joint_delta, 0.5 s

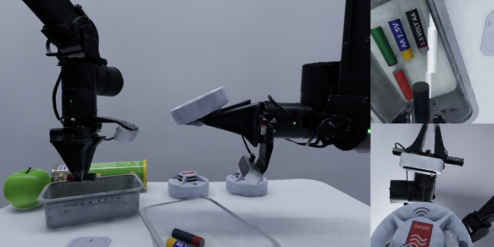R joints 13 125 43 89 -72 177, 344 -58 176, 9 100 3, -99 10 -13, 42. L joints -20 119 85 -54 -1 69, 367 172 81, -1 0 -100, -100 -2 1, 13. Camera -46 -30 183, 100 3 -4, 3 -100 -2

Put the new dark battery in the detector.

R500500500500500500458 L459395562451656430487
